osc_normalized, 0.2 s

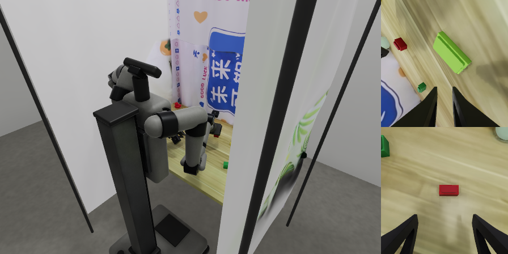R 478 -30 71, 61 19 -77, 32 -95 2, 60. L 333 101 66, 64 -32 -70, -52 50 -70, 17. Camera -524 -661 912, 64 52 -56, 63 -77 0

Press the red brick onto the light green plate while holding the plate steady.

[0.024, 0.006, -0.032, 0.005, -0.005, 0.002, -0.32, 0.000, 0.000, 0.000, 0.000, 0.000, 0.000, 0.81]
